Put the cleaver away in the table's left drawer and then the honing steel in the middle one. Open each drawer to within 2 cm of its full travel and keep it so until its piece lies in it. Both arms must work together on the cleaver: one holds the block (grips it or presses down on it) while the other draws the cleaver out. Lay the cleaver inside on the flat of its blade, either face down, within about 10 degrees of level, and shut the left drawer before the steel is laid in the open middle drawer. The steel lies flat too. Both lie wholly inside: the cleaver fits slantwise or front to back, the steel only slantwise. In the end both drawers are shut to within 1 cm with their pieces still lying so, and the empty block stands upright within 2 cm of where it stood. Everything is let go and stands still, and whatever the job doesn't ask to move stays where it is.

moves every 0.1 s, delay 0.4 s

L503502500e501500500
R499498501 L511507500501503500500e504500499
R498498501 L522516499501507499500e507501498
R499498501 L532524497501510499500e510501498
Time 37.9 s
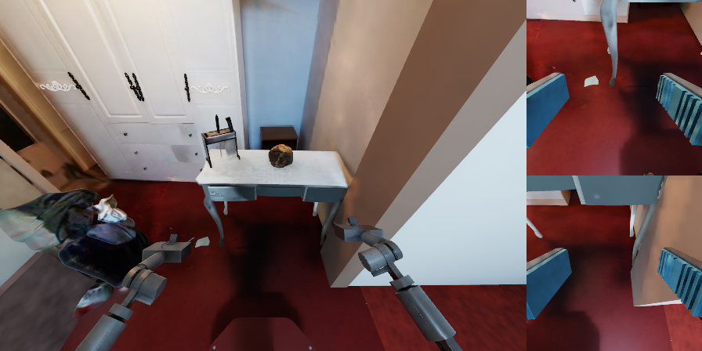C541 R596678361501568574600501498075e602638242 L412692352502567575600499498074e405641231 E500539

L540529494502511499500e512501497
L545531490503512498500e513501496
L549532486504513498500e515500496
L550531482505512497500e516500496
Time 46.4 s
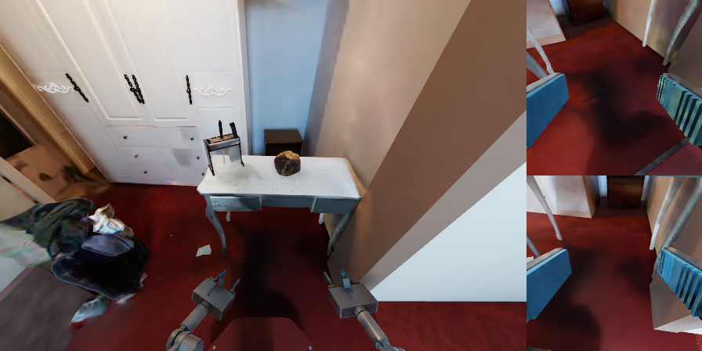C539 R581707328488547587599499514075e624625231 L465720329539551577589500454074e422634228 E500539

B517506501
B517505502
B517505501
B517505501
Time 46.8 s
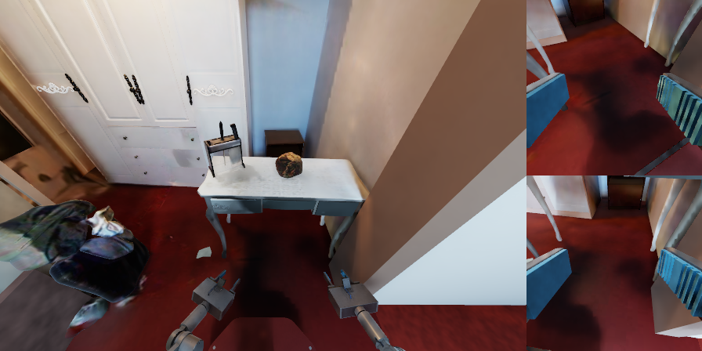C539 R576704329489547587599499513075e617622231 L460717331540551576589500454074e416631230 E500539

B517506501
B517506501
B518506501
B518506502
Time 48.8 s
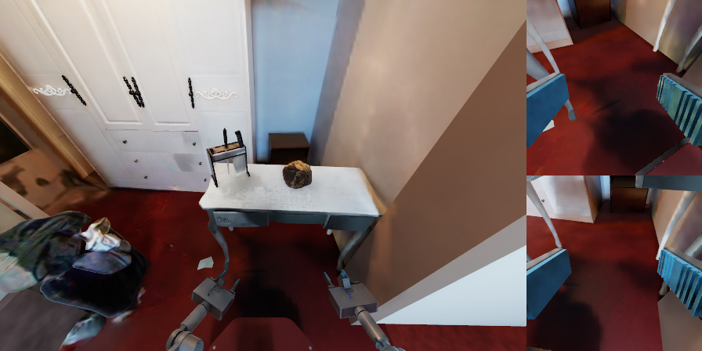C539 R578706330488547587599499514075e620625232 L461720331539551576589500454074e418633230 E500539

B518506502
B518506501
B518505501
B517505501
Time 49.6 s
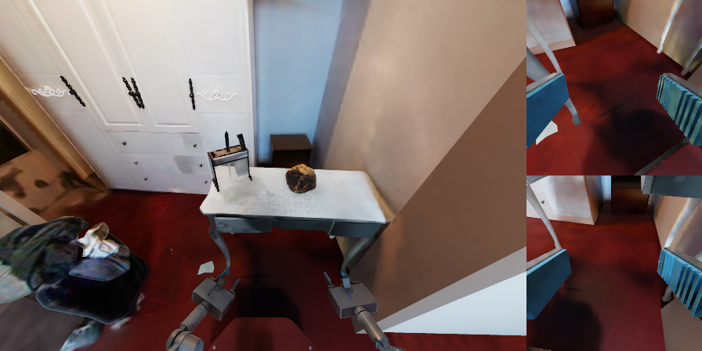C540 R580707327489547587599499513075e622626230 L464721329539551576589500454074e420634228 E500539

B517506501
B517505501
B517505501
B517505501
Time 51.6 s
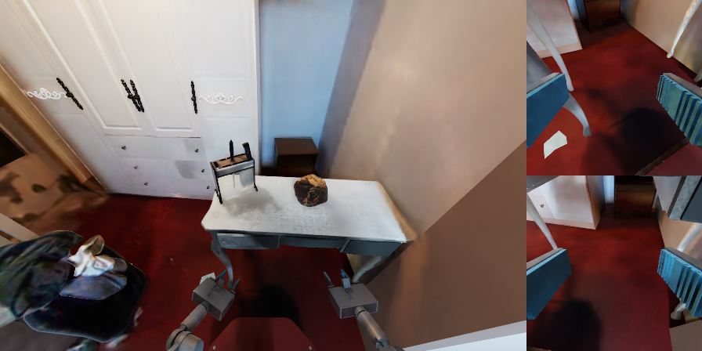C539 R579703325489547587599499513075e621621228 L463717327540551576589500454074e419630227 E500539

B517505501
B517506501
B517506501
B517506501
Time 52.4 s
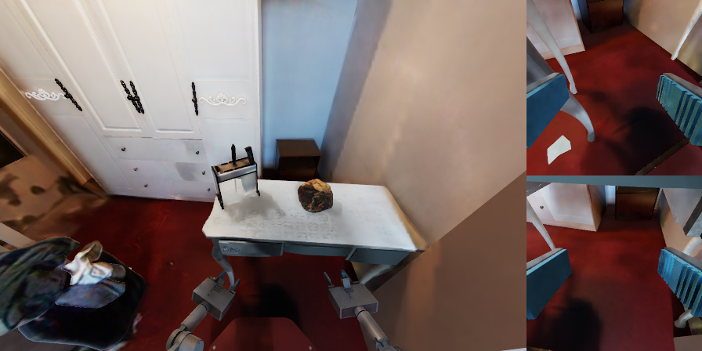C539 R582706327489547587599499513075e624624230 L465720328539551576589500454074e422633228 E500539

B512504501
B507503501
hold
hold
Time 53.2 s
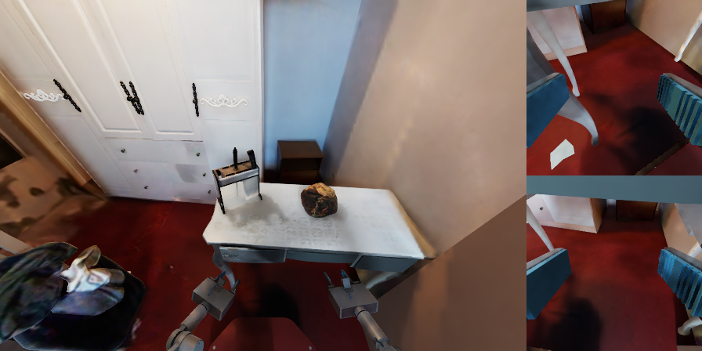C539 R580709329489547587599499513075e621628231 L463723331540551576589500454074e419636231 E500539

R497498512510499501460 L502497515510500496460
R497498510508499501461 L502496514508500497462
R498498511508499500480 L502496514508500496480
R497498512509500501500 L503496515509500495500
R498501512510500501500 L503499515509500495500
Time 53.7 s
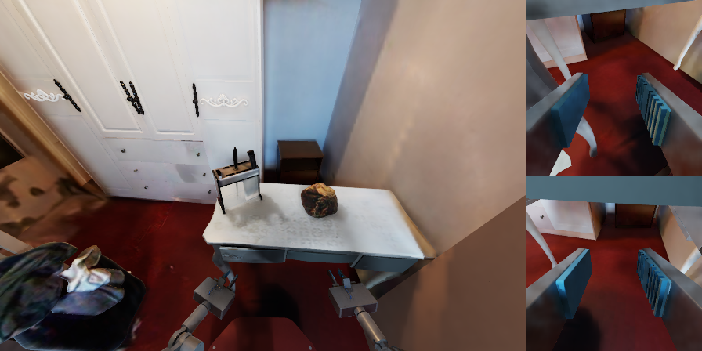C539 R580709332489538592599500512020e618630234 L464723334542541581589500454020e419637240 E500539

R498502510508500501500 L503500512508500496500
R498501509507500501500 L503499512508500496500
R499500509508500501500 L502500511507500496500
R500501509507500501500 L501500511507500497500
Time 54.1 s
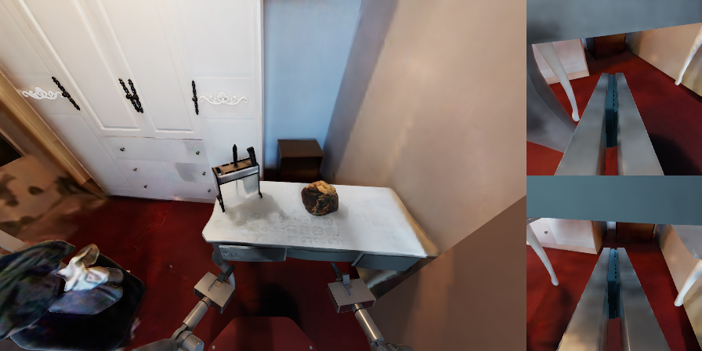C539 R585702337486525596599499515000e623630239 L471715338543528586590500456000e427634249 E500539

R499501508506500501500 L502501509506500497500
R499501508506500501500 L502501508505500497500
R499501504504500500500 L501501505503500498500
R500500503502500500500 L501500504503500499500e496508504
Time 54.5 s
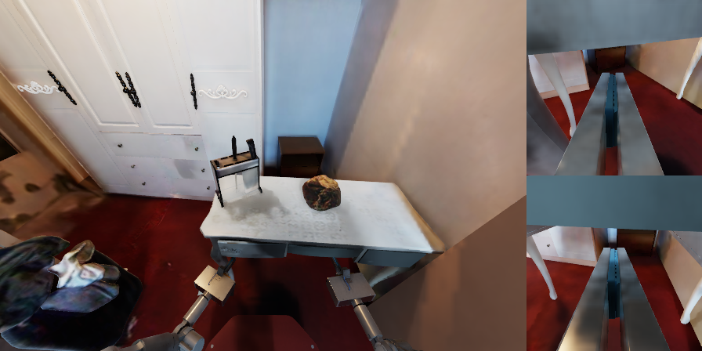C539 R579692339486515598599500514000e617629238 L467705342545516588589500455000e422633251 E500539

R499497505502500501500 L501497505503500499500e494510500
R500498505503500500500 L502498504503501498500
R500499503 L500499504
R499497503 L501496504e497505493
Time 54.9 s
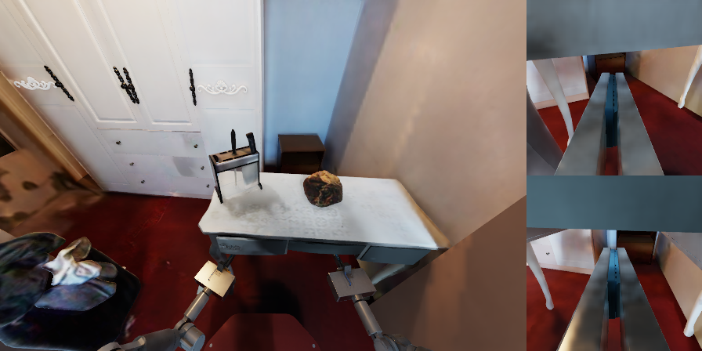C540 R579685342486509599599500514000e617628240 L468697346545510589589500454000e421631254 E500539

R499491504 L503490505e490507480
R500492503 L500494502e492505486
R501494501 L499496500e494503491
R501495500 L499495499
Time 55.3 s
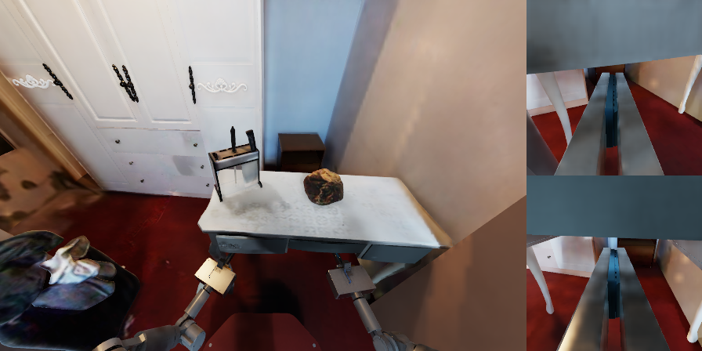C540 R579680343486506599599499514000e619627239 L470691348546505589589499454000e420631252 E500539

R501495500 L500495499
R501497500 L500497499
L500498500
R500498501 L500498501
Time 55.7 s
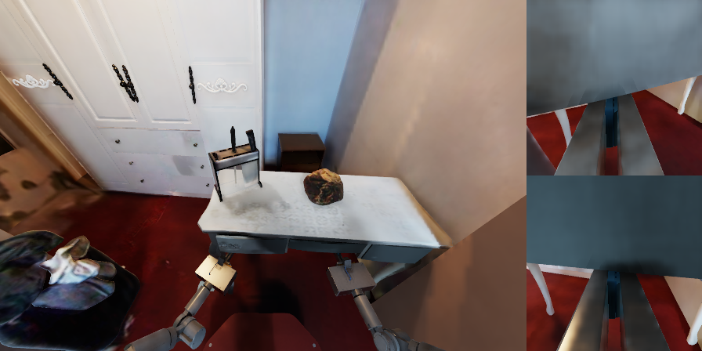C540 R578678343486507599599500514000e621626238 L470690347546508588589499454000e416633246 E500539

R500498501 L500498501
R501498500 L500498501
L500498501
hold
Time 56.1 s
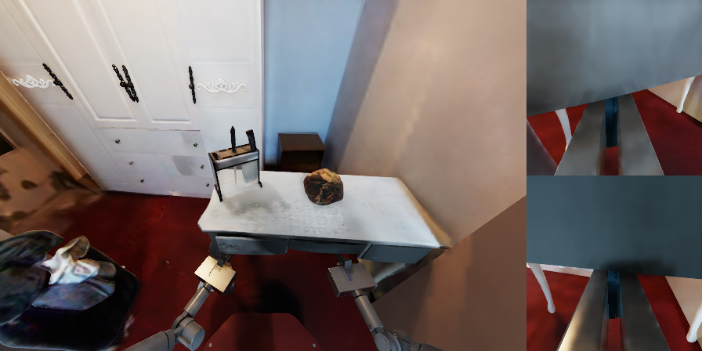C540 R578678343486508599599500515000e622625237 L470690347546508588589499454000e415634243 E500539

hold
R500500494 L500499494
R500500489 L499499488
R500500487 L500500486
R499500486 L500500487501501500500
R499500486 L499500486
R500500486 L500500486
R500500486 L500500486500501500500
R500500486 L500500486
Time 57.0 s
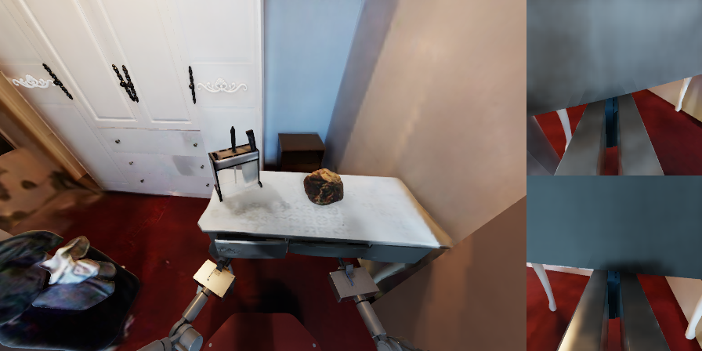C540 R578678337486508599599500514000e623625234 L469690342547508588588499453000e414634238 E500539

R500500491 L500500491
R499500491 L499500491500501500500
R499500487 L500500487
R500500486 L500500486
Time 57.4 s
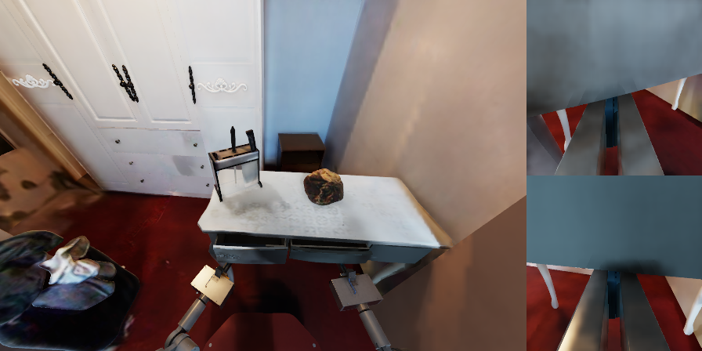C540 R578678331486508599599500515000e624625231 L469690335548508587588500452000e412635233 E500539

R500500486 L499500486500501499500
R499500486 L500500486
R499500486 L500500486
R500500486 L500500486500501500500
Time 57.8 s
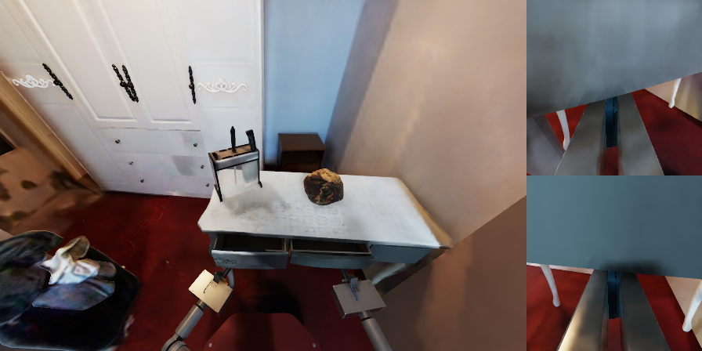C540 R578678327486508599599500514000e624625228 L469690331549508587587500451000e411635229 E500539

R500500486 L500500486
R500500491 L500499491
R500500491 L499500491
R499500487 L499500488500501500500
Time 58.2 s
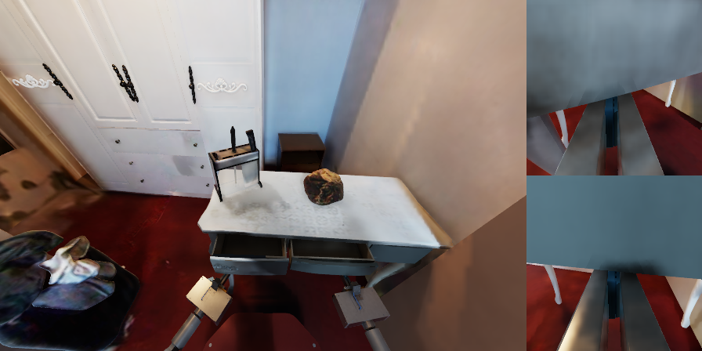C540 R578678321486508599599500514000e625624224 L469690325550507586587499450000e409635224 E500539

R499500486 L500499486
R499500486 L500499486
R499500486 L500500486500501500500
R500500486 L500500486
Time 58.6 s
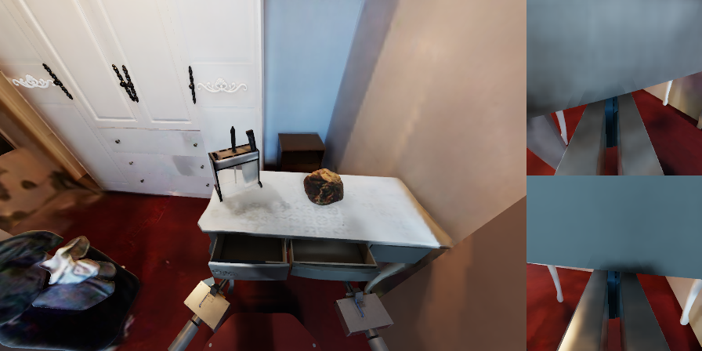C540 R578678316486508599599500514000e625624222 L469690320551508586586499449000e408634220 E500539

R500500486 L500499486
R499500485 L499500486500501500500
R499500490 L499500491
R499500491 L500499491
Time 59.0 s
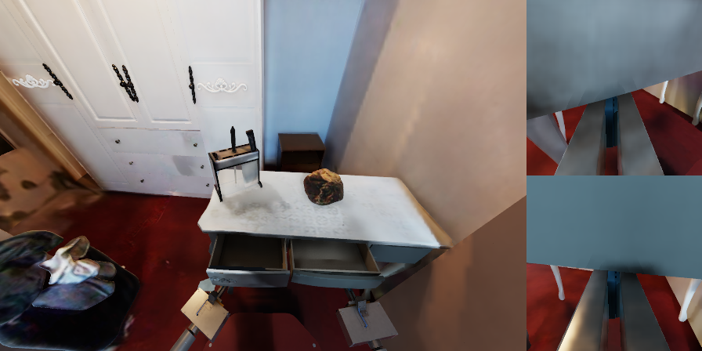C540 R577678310486508599599500515000e626623219 L469690314552508585585499448000e406633216 E500539

R500500488 L500499488
R499500486 L500499486500501500500
R499499485 L500500486
R500500485 L500499486501501499500
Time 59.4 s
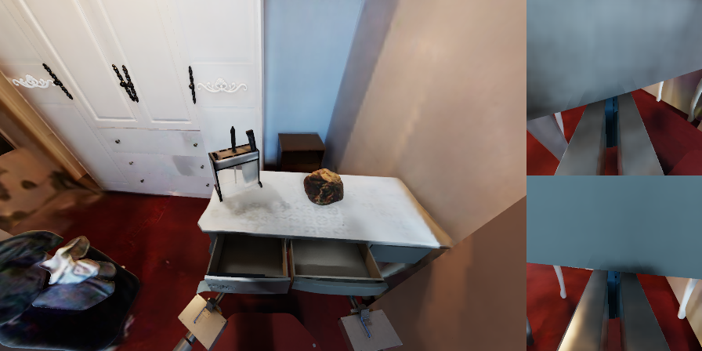C540 R577678306486508599599499515000e626622216 L469690309553508584585499447000e405633213 E500539

R499500486 L499499486
R499500486 L499499487500501500500
R499500486 L500499486
R499499491 L500499491
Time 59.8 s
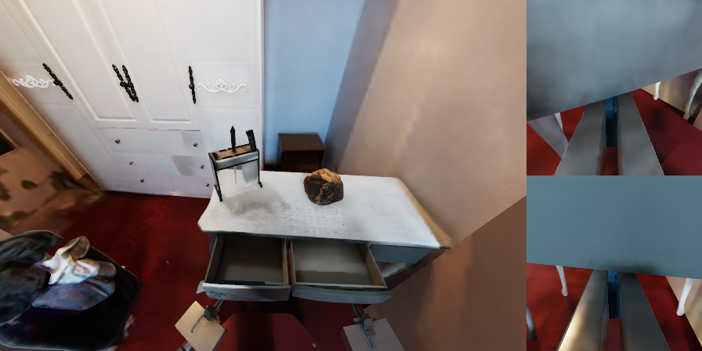C540 R577678299485508599599499515000e625622213 L469690303554508584584499446000e404632209 E500539

R500500491 L500499491
R499500487 L500499488500501500500
R499499485 L500499486
R499500486 L500499486501501500500
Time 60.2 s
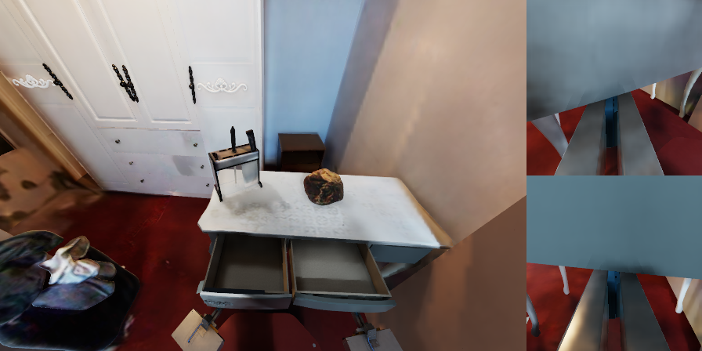C540 R577678294486508599599500515000e625621210 L469690297555508583583499445000e403631206 E500539

R499500486 L499499487
R499499486 L499499487500501500500
R499500486 L500499486
R499500486 L500499486
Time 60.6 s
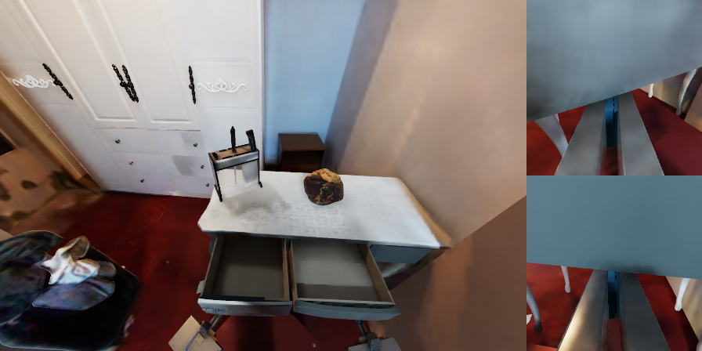C540 R577678288486508599599499515000e625621208 L469690292556508583583499444000e402629203 E500539

R499499490 L500499491501501499500
R500499490 L500499491
R500500487 L500498488
R499500486 L500498486
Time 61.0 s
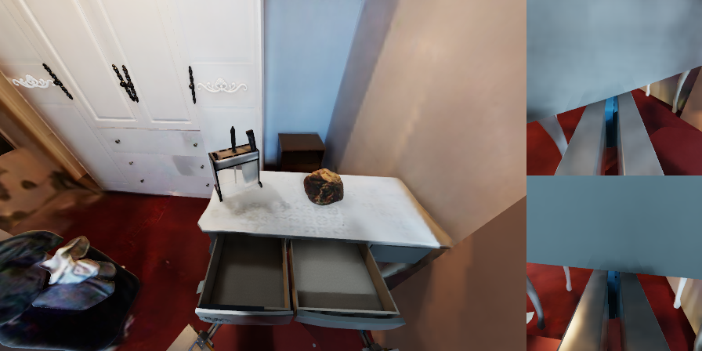C540 R576678282486508599599499515000e624620206 L468690286557509582582499443000e401628201 E500539

R499499486 L500499486500501500500
R499499486 L499499487
R499500486 L499499486
R499500486 L500498486500501500500
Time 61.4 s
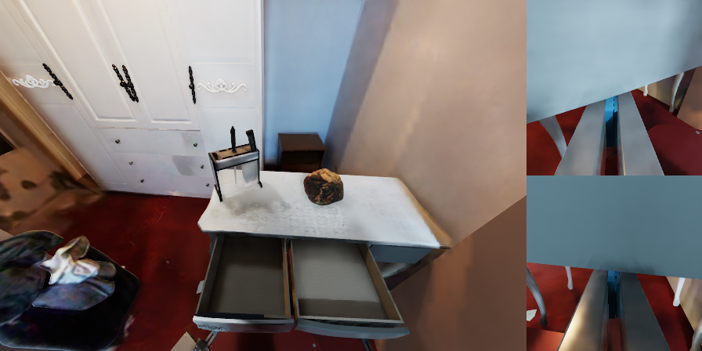C540 R576678277485508599599499515000e623620203 L468690281558508581582499442000e401628199 E500539

R499499486 L500498487
R499499490 L500499491
R500505496 L499504497
R500510499 L499510499
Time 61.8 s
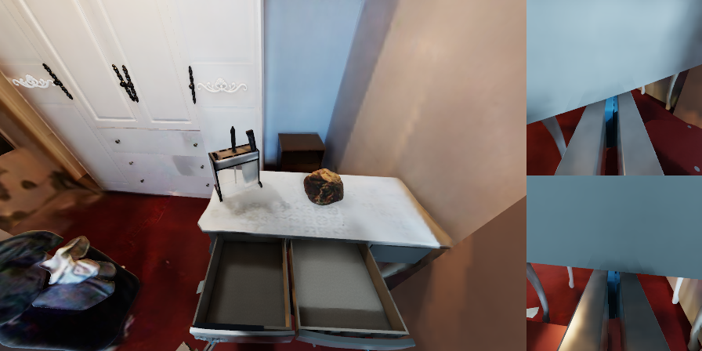C540 R576678272485508599599499515000e622619201 L468690275559509580581499441000e400626197 E500539

R501507494 L496507495
R501505489 L493503490
R500503492 L495503491
R500502492 L496503491
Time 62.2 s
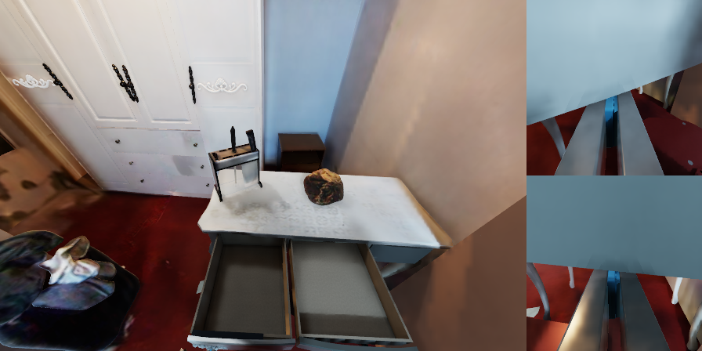C540 R577678270486505599599499514000e620620200 L468690273559506580581500441000e400626197 E500539

R501503488 L493503489
R500503487 L492503488
R500502487 L492502488
R501502487 L492502487
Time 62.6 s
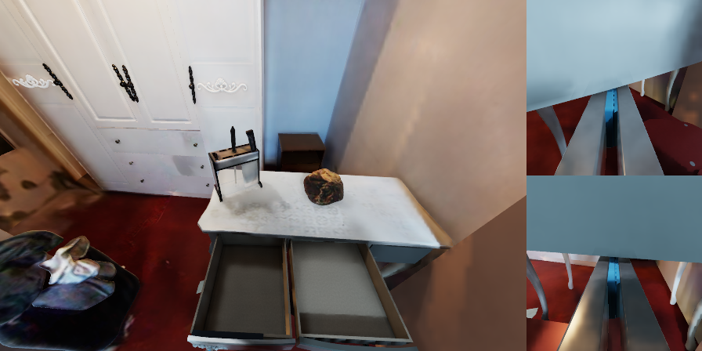C540 R577679267486505599599499514000e618620199 L466690271559505581581500441000e400627197 E500539

R501502487 L492503487
R500502491 L494503490
R500488490500500501500 L494487490500501500500
R501473487501500501500 L492472487501501499500
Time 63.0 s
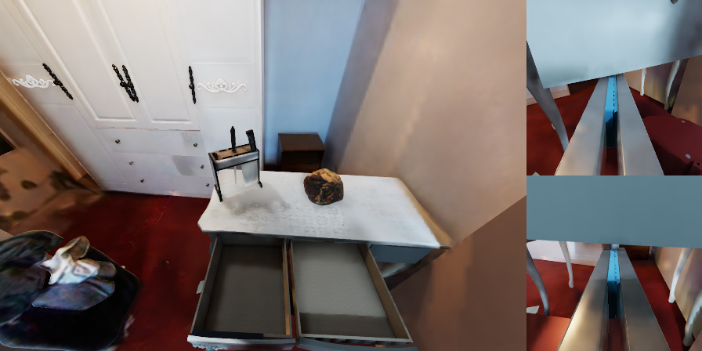C540 R578679262486505599599499514000e617620197 L462690266559505581581500441000e398625196 E500539

R501462490505499501500 L495460489502500498500
R501453496508499501500 L499451495504500496500
R500451499509500502500 L499449496505501496500
R500451500509500502500 L500449497505501496500
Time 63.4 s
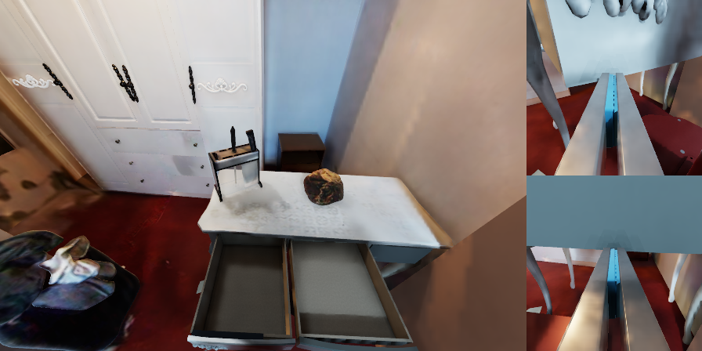C540 R578673257486503599599500514000e619617195 L458683261559503581581500441000e393621190 E500539

R500461508506499501540 L500456497504500496500
R500471516504499501540 L500463498504500497500
R500478521503499501532 L501470505503501498500
R500483523502499500512 L501475513502502498500
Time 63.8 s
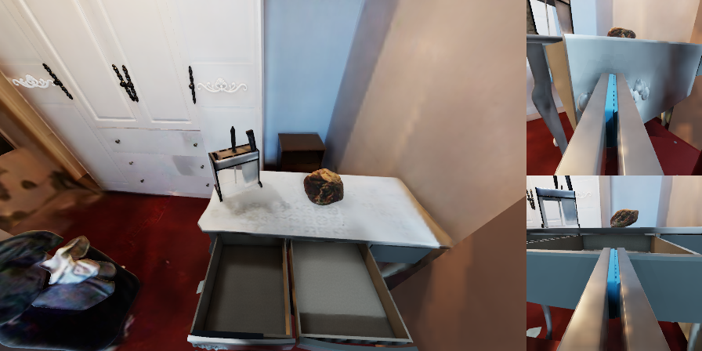C540 R578650256486488598599500514000e627612194 L458660261559492580581499441000e386612181 E500539

R500478531502500500500 L501474527503502497500
R500472538502500501500 L501472539504502497500
R501471539503499501500 L502471544504503497500
R501471539503499500500 L502471544504503496500
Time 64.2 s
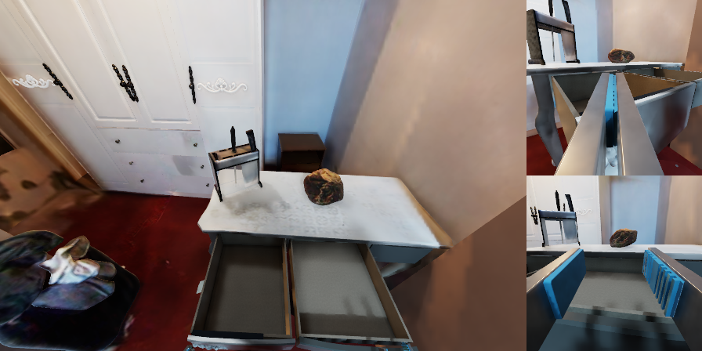C540 R579640264486483598599500514050e634609196 L458646263559485580580499441000e382607179 E500539

R500471540503500500500 L501471543505503496500
R500471540503499501500 L501471544505503497500
R500471540502499501500 L502471544504503497500
R500471540502500500500 L502471544504503497500
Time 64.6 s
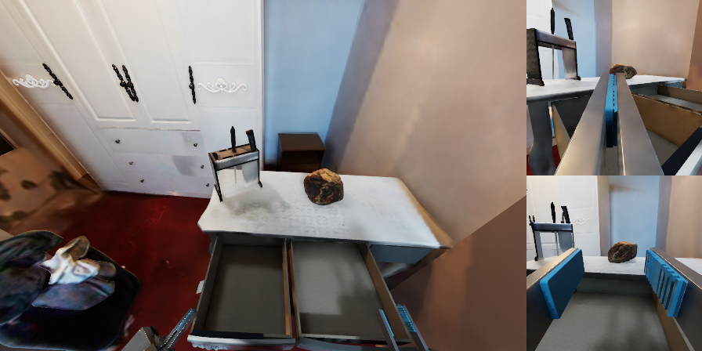C540 R579625282486477596599500514052e640606202 L458631282560475576578499437000e378611186 E500539

R500471540503500500500 L501471545504502497500
R501471540503499501500 L501470545505502497500e505518536
R501470540503499501500 L502470544505503497500
R500470540503499500500 L501470545505503497500
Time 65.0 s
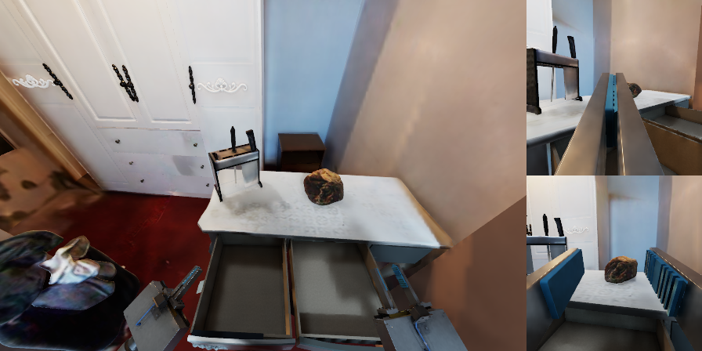C540 R580613298487473595599500514052e644606208 L459619299562467572575499434000e376618198 E500539

R499476533502499501500 L501476537503502497500
R499481526502500501500 L501481529502501498500
R499491514 L501492516
R499500503 L501500504
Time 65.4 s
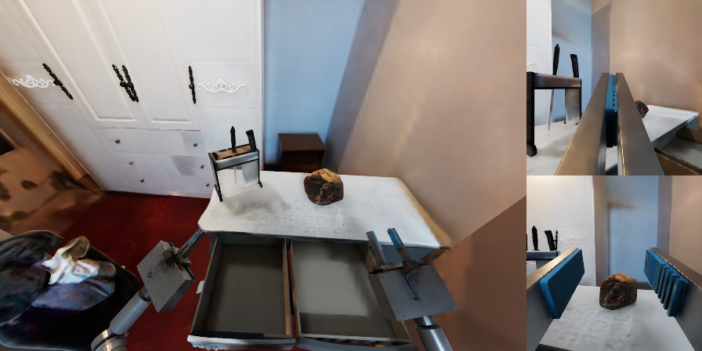C540 R581598318487467594599499514052e645607216 L459603321563457565572500431000e377625215 E500539

R498503500 L501503501
R498502500 L500503501
R498502500 L500503501
R498503500 L501503501
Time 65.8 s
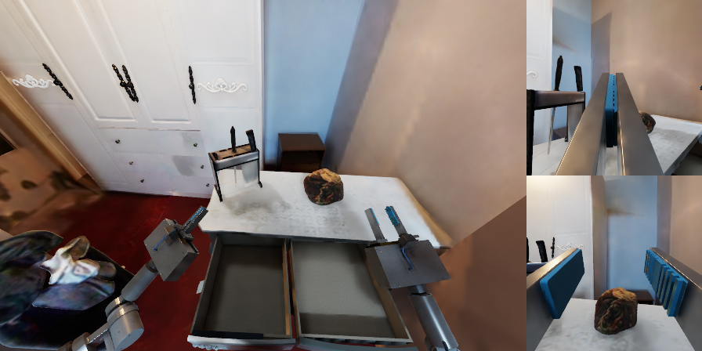C540 R581592325488464593599499513052e644609221 L459597328562454563572500430000e377627225 E500539

R499502500
hold
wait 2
B501505501
B501510502
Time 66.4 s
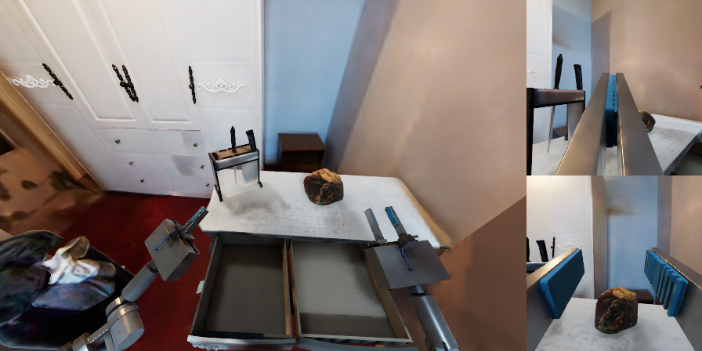C540 R581592325487465593599499513052e644609221 L459598328562455564572500430000e376627225 E500539

B502515502
B502517502
B502518502
B502518503
B502518503
B503517503
B503517503
